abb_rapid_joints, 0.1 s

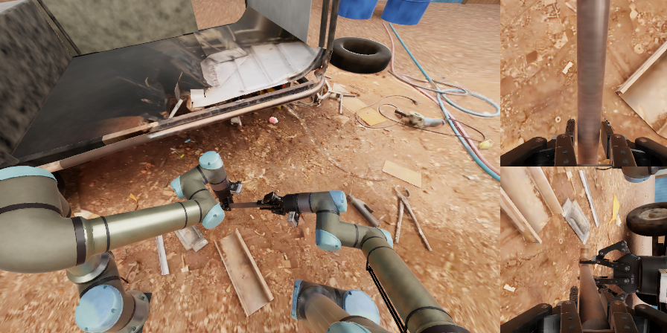R joints 79 -109 144 -133 -32 9, 361 -103 214, 23 83 -51, 14 49 86, 28. L joints 38 -81 112 -129 -98 -127, 400 36 127, -5 -18 -98, -97 26 0, 31. Camera -60 -39 972, 64 -2 -77, 1 -100 3
T_ROB_R: MoveAbsJ [78.6,-109.0,144.3,-132.9,-31.8,9.0], vmax, fine, tool0;
T_ROB_R: g_MoveTo 28.5;
T_ROB_L: MoveAbsJ [37.5,-80.8,112.1,-128.7,-98.3,-127.1], vmax, fine, tool0;
T_ROB_L: g_MoveTo 31.1;

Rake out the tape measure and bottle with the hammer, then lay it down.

T_ROB_R: MoveAbsJ [78.6,-109.0,144.2,-132.8,-31.8,9.0], vmax, fine, tool0;
T_ROB_R: g_MoveTo 0.0;
T_ROB_L: g_MoveTo 0.3;
